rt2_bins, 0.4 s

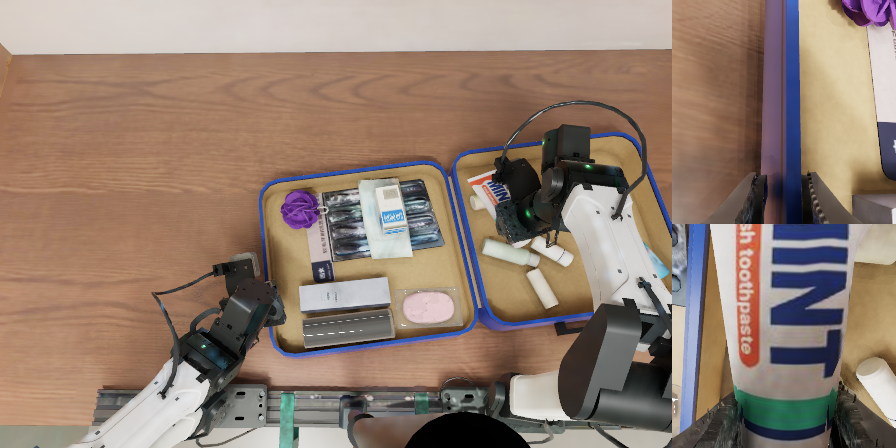R 305 -274 121, 13 7 -99, 33 -94 -2, 38. L 206 160 44, 64 -16 -75, 13 -94 31, 15. Camera 18 16 914, 34 2 -94, 1 -100 -2

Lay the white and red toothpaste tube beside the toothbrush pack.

0 137 163 128 128 128 119 173 128 128 128 128 128 128 235
